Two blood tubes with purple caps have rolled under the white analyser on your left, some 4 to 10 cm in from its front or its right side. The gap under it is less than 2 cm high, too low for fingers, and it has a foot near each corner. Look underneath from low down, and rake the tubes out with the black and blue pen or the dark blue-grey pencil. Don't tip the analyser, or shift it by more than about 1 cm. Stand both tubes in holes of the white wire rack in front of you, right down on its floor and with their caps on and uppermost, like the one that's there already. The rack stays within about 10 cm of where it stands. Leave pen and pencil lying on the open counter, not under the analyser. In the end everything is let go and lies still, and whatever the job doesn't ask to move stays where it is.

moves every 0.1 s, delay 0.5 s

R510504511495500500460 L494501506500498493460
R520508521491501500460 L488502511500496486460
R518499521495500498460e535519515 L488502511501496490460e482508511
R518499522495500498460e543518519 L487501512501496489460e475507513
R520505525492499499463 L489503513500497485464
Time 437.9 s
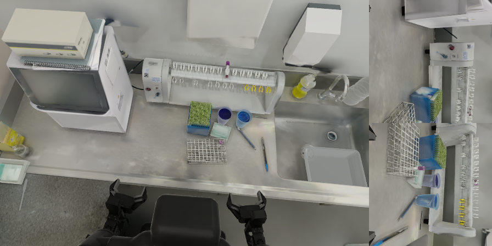C566 R562762298493527596600500507107e563719164 L452762307526528593597497474107e423717176

R517499521496500498474 L489502510500497490475
R518498522496500498489e525520526 L489501511501497490490e483506512
R521505524491500499500e530525536 L486501513500496486500e480507514
R520500523494500498500 L491503510500498490500
R521498524496501498500 L489501511501497489500
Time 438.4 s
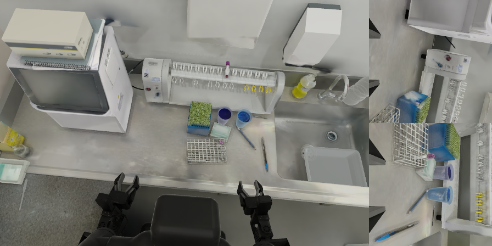C566 R569767306494541591600502506050e574727171 L447763311525522594595476480048e419720179

R523506525492501499500 L486502513500495485500e492509511
R519501521495501499500 L489501510500496490500e489505510
R519499523497501499500 L491502510501498490500
R521507524493501499500 L487503513500496484500
R518503519496501499500 L489502511500496489500
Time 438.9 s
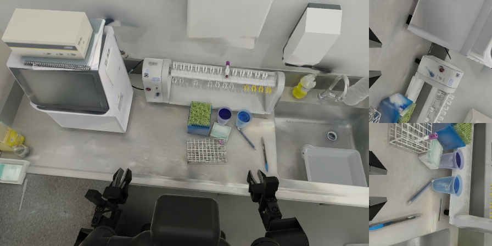C566 R578769316495553585600501506032e585738186 L441764316524517596589456486032e414724184

R517501521497500499500e516503528 L489501511501496490500
R519509521494500500500 L485502514500495484500e494509511
R523510525494500499500 L481503517500494482500e493510514
R520511524495500500500 L484502517501495482500
R513513517497500500500 L484503516501495482500
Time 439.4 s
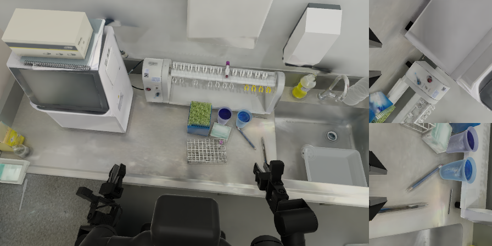C566 R587773326496563577600500504032e592746204 L435765321520512597577437492032e412728188

R508515511 L483502517500495482500
R503514505 L485503515500496482500
R502510502 L488504513500497482500
R500505501 L490507511499498481500e494506512
R500502500 L492507511499499482500e492505512
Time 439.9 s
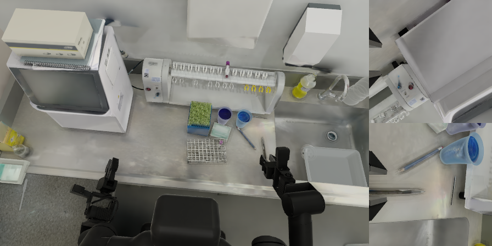C566 R596779336497570571600500504032e598747218 L427766328514506599555417497032e411733193

L494508510499500482500
L495507509500500483500
Re505497501 L495503506500500490500
Re505497501 L496503506500500492500
R501502499 L496503506500500490500
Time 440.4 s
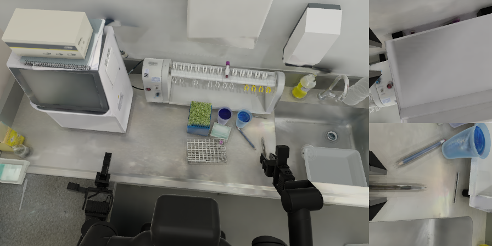C566 R597783338497570571600500504032e600746220 L420769334509503600523403501032e411738198

L495504506500500490500
L496503505500500492500
L496503505500500492500
L496503505500500490500
L497501503500500494500
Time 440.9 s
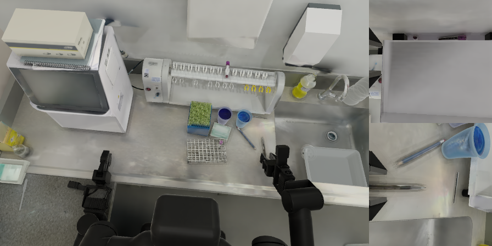C566 R597783338497570571600500504032e600746220 L418772337510501600499400501032e410740202

hold
hold
hold
R500503500499501500500
R501506500
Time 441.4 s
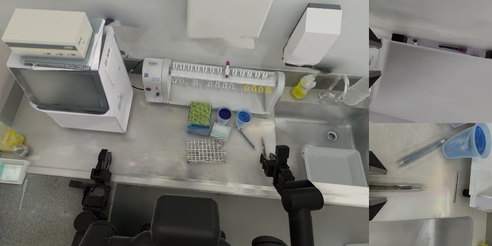C566 R597783338497570571600500504032e600746220 L417774339510500600483401502032e409741204

R499504501
R500504500
R500505500500501500500
R500507499
R500506500
R500505500
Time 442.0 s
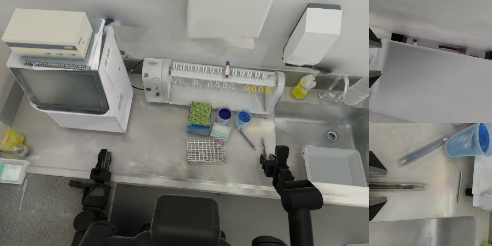C566 R598785338498571570600500503032e600746220 L416774340510500600483402501032e409741204

R499505500
R499507499
R500500500
R500500500500500500500
hold
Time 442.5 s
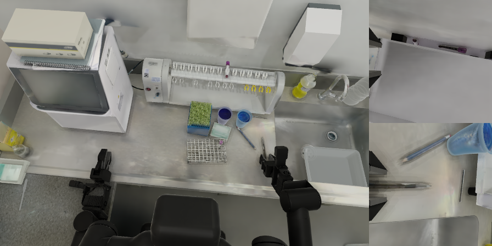C566 R598787338498571571600500503032e600746219 L416774340510500600483402501032e409741205

hold
R500500500500500500469
R500500500500500500469
R500500499500500500479
R500500499500500500492
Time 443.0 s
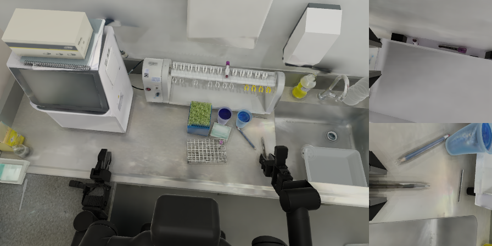C566 R598787339498570571600500503032e600746219 L416774340510500600483402501032e409741205

R500500499500500500492
R500500500500500500492
hold
hold
R497487496 L500498499498501505500
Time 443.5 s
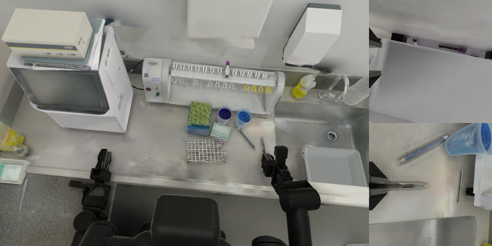C566 R598787339498570572600500503009e599746219 L416774340510500600483402501032e409741204

R494473492 L501496499495502510500
R489464491 L500496498495502511500
R486464490 L500496497496502509500
R485467491 L499498497496502508500
R480472492 L499497498497502508500
R474477491502499500492e493505503 L499497498497502509500
R471480492e495503503 L499498498497501508500
R473486492501498499492 L499497498496501507500
R468488493 L500497497496502508500
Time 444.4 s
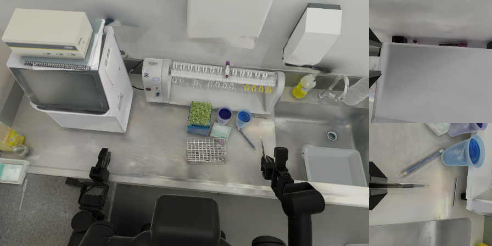C566 R593776332498571570600500503009e597748219 L417772339513508599497400509032e406739203

R463488493501497501492 L500496498497502509500
R476491498502498501492e502499501 L499499498498501505500
R479494498501498500492 L499499498498501505500
R470495493 L499499498497501507500
R461491494501497501492e491505506 L500497498497502508500
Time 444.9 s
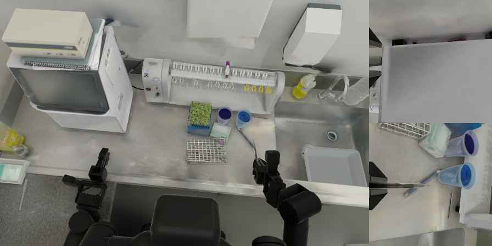C566 R580768326498571570600499504009e591751220 L417770339514516598511402515032e403736202

R461493498501496501492e498502506 L500497498496502507500
R462496501501496500492 L500498498496501507500
R460497502501496501492 L500498499497501508500
R459498503501497501492e503500511 L501500499497502507500
R460499505500497501492e509498514 L501500499498502506500
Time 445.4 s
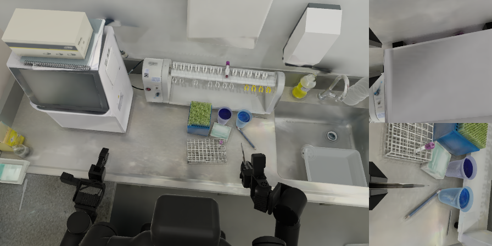C566 R566764323496571570600499507009e586754222 L417769338515523596523404519032e400733202

R461502503499496500492 L501501499498501506500
R475500503 L500501499498501504500
R474499504501497501492e507498512 L501501499498501504500
R470499506e508497517 L501502498497501505500
R462501504500496499492 L502501498497501506500
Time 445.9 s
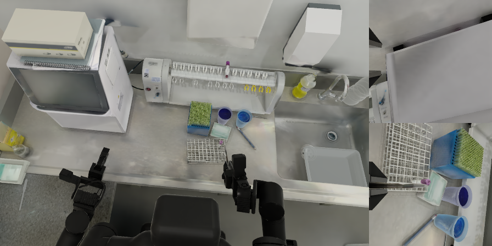C566 R547763323492570571599500511009e583755226 L418768338515530594535409524032e397730203

R475500503 L501501499499501504500
R475498504e498500515 L501500499499501504500
R470499505501498500492e495500518 L501502499497501505500
R461501504501496500492 L502501499497501506500
R476499503 L501500499499501504500
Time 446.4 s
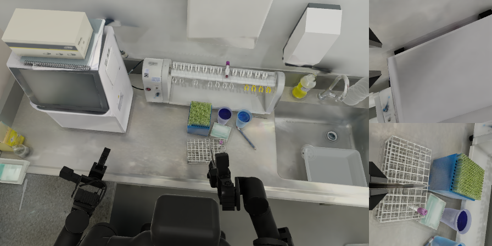C566 R532764324490570570599500515009e584755233 L419768337514535593543414527032e395729204

R475500505500498501492e492500515 L501500499499501503500
R470503509e489500519 L501502499497501505500
R463504510500497500492 L502501499497502507500
R463505511500497500492 L502500499498502506500
R465506514501497501492 L502501499498502506500
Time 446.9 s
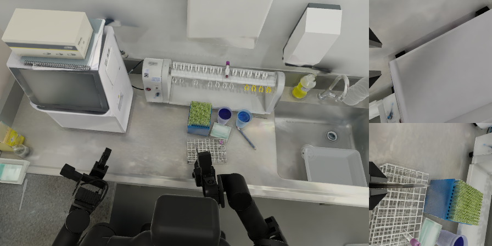C566 R518765325487570570598499519009e578757241 L419768337512540591550418529032e393728205

R465507514 L502501499497502506500
R480503509 L502501499498501504500
R478503508500498500492e495495518 L501500499499501504500
R472506513e492494523 L501501499498501505500
R466508515500497500492 L502501499497502506500
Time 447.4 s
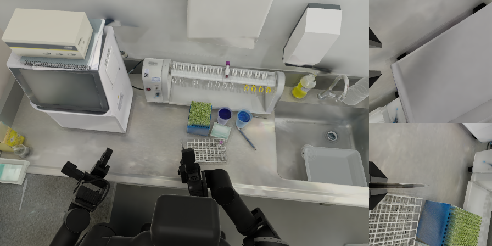C566 R503767329485570569598500522009e570757249 L420768337511544589558424530032e391726206

R479503509 L502501499498501504500
R480503510 L502500499498501504500
R473506513501499500492e489492521 L502501499498501505500
R465508514e487489526 L502500500498502506500
R469511516501498499492 L503501499497502507500
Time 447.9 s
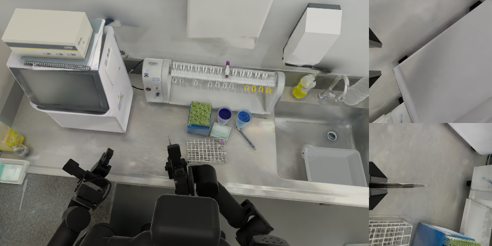C566 R489771334482570569597500525009e564756256 L421768337509549587565431532032e389725208

R469513516 L503500499497502507500
R478510511500498500492 L503500500498502505500
R481513509e496488520 L503501500497502506500
R483518513e501483528 L503501499496502509500
R488518511 L504500499497503509500
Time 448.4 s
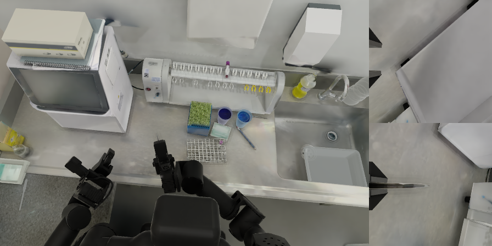C566 R476775340481570569596501527009e557753264 L421769336506553585571439534032e387724210

R493514509 L504500499497503509500
R496508504 L504501499496503509500
R499503502 L505500499496503509500
R500500502500500500522e504493510 L504500499496503509500
R501500502500501500522e506492511 L504499500497503509500
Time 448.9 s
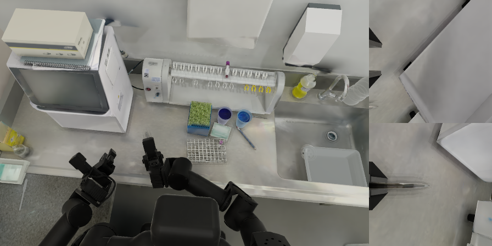C566 R464783345479570568596501529009e553748273 L422769336501559581580450535032e384723215

R504496502501500498518 L504500500497502509500e496500514
R503493499501500499505 L504500500496502509500
R507482493 L507500500496503508500
R512475488501501501500 L509499500497503508500
R519476484503501501500e526501498 L514501499498502506500
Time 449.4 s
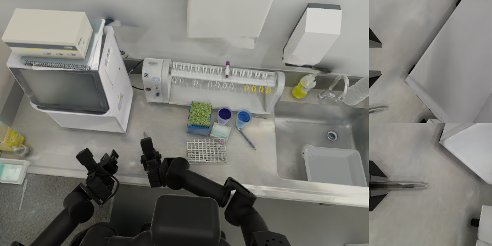C566 R462786346479571568596501529018e553745276 L423769335495564576588466534032e380721221

R524482481504501501500e531502495 L519501500499502504500
R526487480504501500500 L521502500498502503500
R526488480503502501500 L522501501499502503500
R527489478503502501500 L523501501500501503500
R529490478504501501500 L523502501499501502500
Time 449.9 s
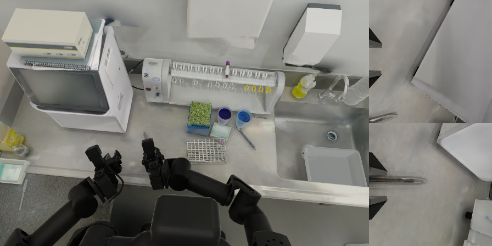C566 R466780342480570569596500528029e558745277 L426770335487568572593482533032e378721229

R519494484 L516501501
R520494485502501501500 L516501502500500501500
R524491482504502501500 L519504499499500503500e519523507
R530491478504502501500e525506472 L525504499499501502500
R519495484e515507476 L517501501
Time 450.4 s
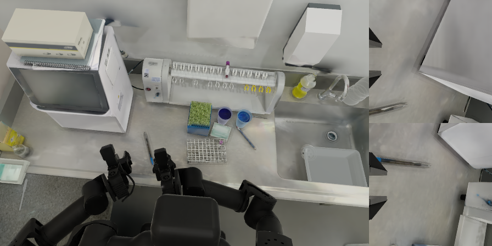C566 R480772333481564574597499525029e572746272 L436771334484569570594490531032e382728237

R522496487502502501500 L516502501499500501500
R528494487504503501500 L518503500499500503500
R534496483504502501500 L524503500499501502500
R521498487e519499475 L516502500
R523499488503501500500e518498472 L514503501499501501500e519515500
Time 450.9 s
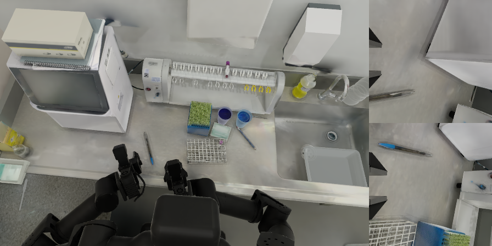C566 R491769325482560578597499523029e584747264 L445772334483570570595493530032e389737241

R530497488504503501500 L516506500499500503500e524518500
R537499485504503501500 L520506500
R524499490503502501500 L515505500
R524500489502501500500e520488475 L511507500499501501500
R529498488504501501500e524482470 L510510501e519511494
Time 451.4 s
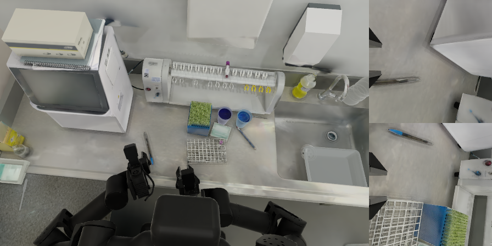C566 R503766319483554582598498521029e595746253 L453773334481570568596497529032e396744245

R537499486504503501500 L513512500e521512492
R525501488 L508510500
R524500489502502500500 L507511499
R530496489505502501500 L508512500
R535499485504502500500 L510514500e520509489
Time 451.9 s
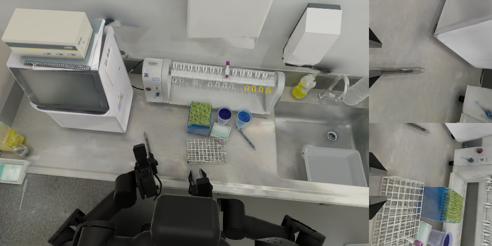C566 R517765314485547587598499518029e607740241 L460775335480570568596500529032e405750245

R524501488 L507509500e521509487
R523501488502501500500 L504508498
R529497487505502501500 L502506499
R536502484504502500500 L503506500
R525503489 L503505499e514505490
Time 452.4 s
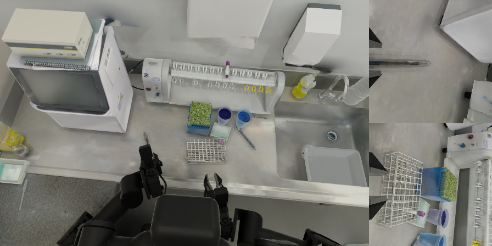C566 R533763310488540591599499513029e619728231 L464780335479570568596501528032e411754244

R522503490501501499500 L502503499e516505488
R522499491503502501500 L500502498
R522502490
R518502492501501500500
R515500494502501500500 Le509502493
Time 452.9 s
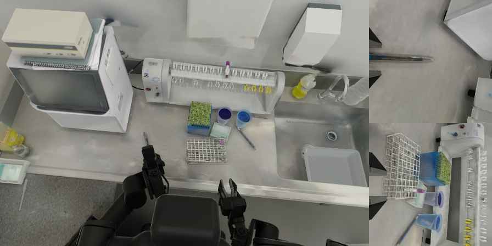C566 R546762304490534594599500511029e627714226 L466783336479570568596501528032e417756241

R512501495 Le510503492
R510501496
R508500497501501500500
R508500497
R508500497
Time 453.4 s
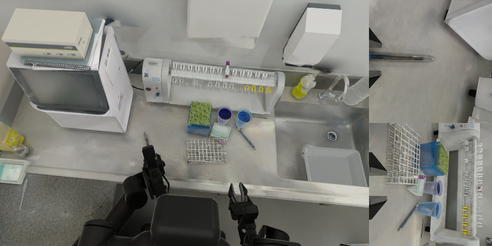C566 R556762301492530595600501508029e630705225 L466783336479571568596501528032e421757238

R508500497501500500500
R506500498 Le508502495
R503501498 Le507502495
hold
hold
